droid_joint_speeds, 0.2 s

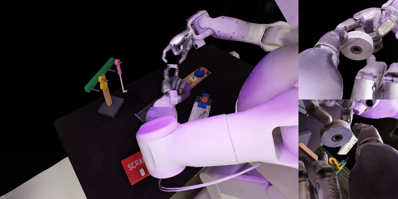R joints 73 -27 25 66 -83 43 6, 500 22 224, -47 59 -66, -88 -35 31, 57, tips -63 -60 200, -58 -125 200, -28 -77 100, -9 -79 93, 10 -87 83. L joints 61 -37 -8 76 73 40 -24, 476 46 211, 44 -45 78, -10 -89 -45, 45, tips -54 70 198, -53 126 199, -23 75 103, -3 77 97, 16 85 87. Camera 59 525 703, 52 -42 -75, -63 -78 -1

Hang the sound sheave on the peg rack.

[0.16, -0.02, 0.02, -0.16, -0.01, 0.16, 0.14, 0.37, 0.000, 0.000, 0.000, 0.000, 0.000, 0.000, 0.000, 0.000, 0.000, 0.000, 0.000, 0.000, 0.000, 0.000, 0.000, 0.00, 0.00, 0.00, 0.00, 0.00, 0.00, 0.00, 1.00, 0.000, 0.000, 0.000, 0.000, 0.000, 0.000, 0.000, 0.000, 0.000, 0.000, 0.000, 0.000, 0.000, 0.000, 0.000]
